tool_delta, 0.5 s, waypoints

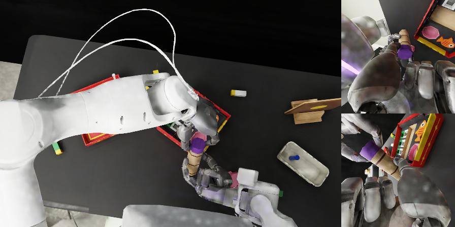R 73 878 39, -40 20 90, 90 29 33, 36, tips -51 -72 197, -49 -120 198, -26 -77 96, -8 -80 90, 10 -87 79. L 72 832 74, -13 90 -41, 91 27 31, 44, tips -50 70 195, -49 123 196, -25 79 99, -6 81 93, 14 87 84. Camera 1030, 0 98 19, 100 0 0

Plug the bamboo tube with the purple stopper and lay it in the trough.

R499501500500500500464t500500500i500500500r500500500 L502501488501501500505t499499500i500501500
